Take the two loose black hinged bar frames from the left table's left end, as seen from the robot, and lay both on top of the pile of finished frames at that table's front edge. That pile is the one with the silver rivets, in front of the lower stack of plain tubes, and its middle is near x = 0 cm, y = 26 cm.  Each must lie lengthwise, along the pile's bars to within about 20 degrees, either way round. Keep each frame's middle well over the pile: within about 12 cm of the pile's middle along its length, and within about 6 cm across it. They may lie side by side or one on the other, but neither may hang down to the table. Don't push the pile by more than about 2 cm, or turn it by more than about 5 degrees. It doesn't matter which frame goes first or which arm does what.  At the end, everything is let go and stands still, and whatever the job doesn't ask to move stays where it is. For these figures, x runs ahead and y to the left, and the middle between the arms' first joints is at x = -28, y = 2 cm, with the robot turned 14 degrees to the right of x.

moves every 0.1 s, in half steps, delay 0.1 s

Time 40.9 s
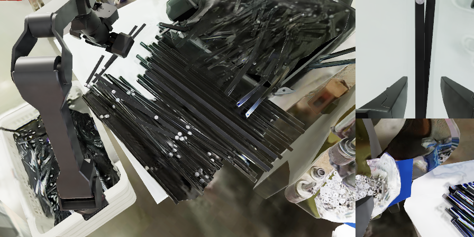C564 R590611245558566548563501422086 L451669394516595526589497455029

L503516503
L501514504
L501512504
L501510504
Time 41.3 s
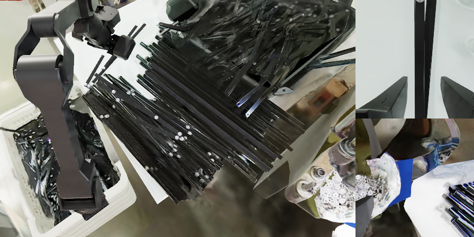C564 R590611245558566548563501422086 L452672394516595526589497455029

L501508504
L501510502
L501510502
L503508501
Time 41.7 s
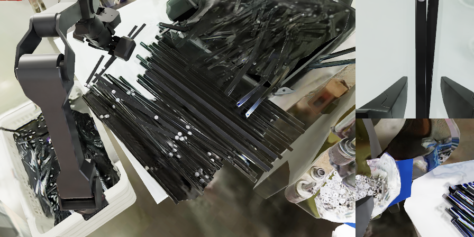C564 R590611245558566548563501422086 L452674395516595526589497455029

L501506502
L501508502
L501510502
L501510502
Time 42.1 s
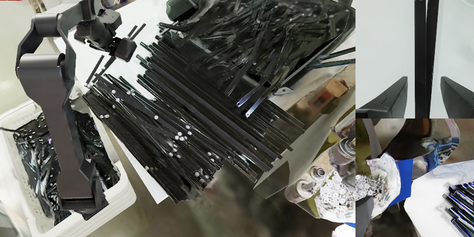C564 R590611245558566548563501422086 L452675395516595526589497455029

L501508502
L501510502
L503508503
L501504502
